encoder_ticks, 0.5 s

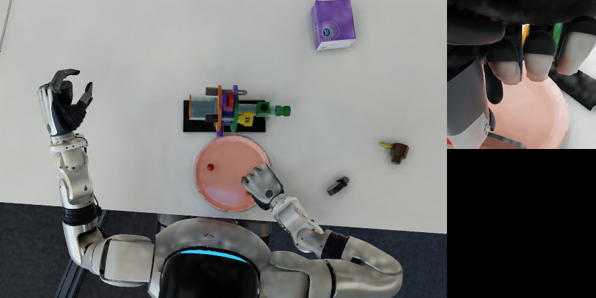R joints -11 -77 75 -46 -66 28 9, 157 -87 46, 7 -7 -100, -63 -77 0, 17, tips -10 -83 123, -12 -112 122, -1 -82 78, 13 -84 74, 29 -88 66. L joints 11 38 27 -25 -2 16 2, 305 279 265, 80 -60 3, 49 67 56, 23, tips 21 72 133, 19 108 131, 20 80 83, 32 82 74, 44 86 63. Camera 132 -11 899, 12 2 -99, 13 -99 0
1924,1176,2902,1520,1300,2363,2150,17,-10,-83,123,-12,-112,122,-1,-82,78,13,-84,74,29,-88,66,2177,2481,2353,1760,2029,2225,2074,23,21,72,133,19,108,131,20,80,83,32,82,74,44,86,63

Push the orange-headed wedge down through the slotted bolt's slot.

1969,1211,2945,1504,1177,2388,2189,21,-10,-83,122,-12,-111,122,-1,-82,78,13,-84,73,29,-88,66,2177,2481,2353,1760,2029,2225,2074,26,21,73,132,19,107,131,20,80,82,32,82,74,44,86,63
